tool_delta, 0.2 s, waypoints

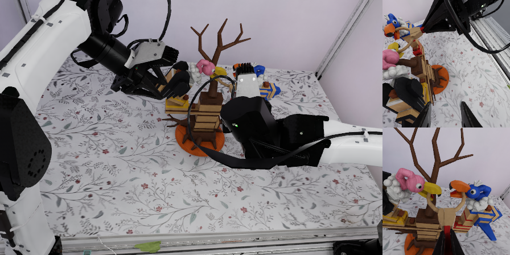R 177 426 454, -4 25 97, 98 -20 9, 7. L -8 404 433, 79 62 -1, -17 21 -96, 36. Camera 699, 12 77 63, 99 -15 0

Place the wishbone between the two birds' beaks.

R499500498500500498493 L500500500500500500501
